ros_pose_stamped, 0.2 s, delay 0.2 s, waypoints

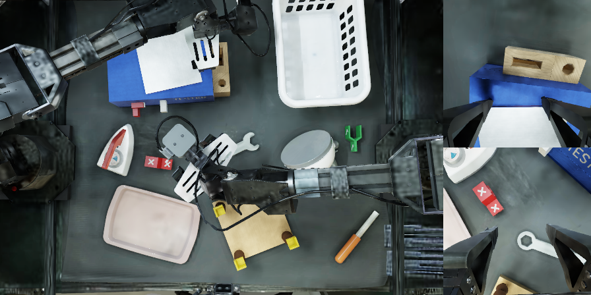R 12 72 98, 27 42 -87, 74 -66 -9, 64. L 256 53 94, 0 0 -100, -98 -21 0, 63. Camera 0 -2 857, 4 1 -100, 0 -100 -1
right_pose: {position: {x: 0.0118, y: 0.0717, z: 0.0984}, orientation: {x: -0.887, y: -0.384, z: -0.213, w: 0.146}}
right_gripper: {position: 0.0638}
left_pose: {position: {x: 0.2563, y: 0.0534, z: 0.0942}, orientation: {x: 0.776, y: -0.630, z: -0.001, w: 0.001}}
left_gripper: {position: 0.0634}

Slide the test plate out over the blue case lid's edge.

right_pose: {position: {x: 0.0119, y: 0.0718, z: 0.0985}, orientation: {x: -0.887, y: -0.384, z: -0.213, w: 0.146}}
left_pose: {position: {x: 0.2455, y: 0.0700, z: 0.0918}, orientation: {x: 0.775, y: -0.631, z: -0.001, w: 0.001}}
